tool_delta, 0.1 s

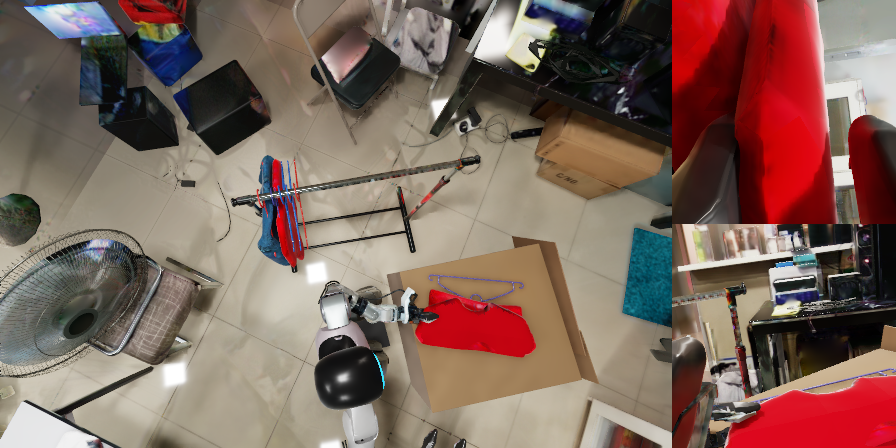R 314 993 -421, 40 -26 88, 92 14 -38, 72. L 339 1179 -105, 100 8 -2, 8 -98 -20, 33. Camera 1222, 0 98 18, 100 0 0

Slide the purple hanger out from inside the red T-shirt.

R500500500500500500501 L499501498499499500501
